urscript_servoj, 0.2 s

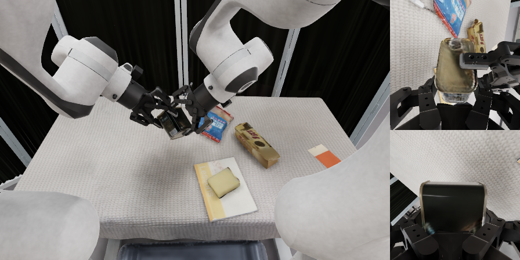R joints -14 4 37 -142 72 138 -39, 422 46 177, -3 72 -70, -69 -52 -51, 85. L joints -3 -5 -4 -149 -64 128 -4, 416 77 194, 1 -71 -70, 2 -70 71, 53. Camera -141 -16 669, 73 1 -69, 0 -100 -2
servoj([-0.2444, 0.0778, 0.6470, -2.4716, 1.2559, 2.4131, -0.6749]) # right
rq_move(0) # right
servoj([-0.0447, -0.0917, -0.0611, -2.5929, -1.1126, 2.2355, -0.0703]) # left
rq_move(96) # left

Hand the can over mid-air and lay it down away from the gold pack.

servoj([-0.2978, -0.0878, 0.5933, -2.5476, 1.2325, 2.3210, -0.5605]) # right
servoj([-0.0442, -0.1022, -0.0547, -2.6020, -1.1042, 2.2284, -0.0590]) # left
rq_move(165) # left
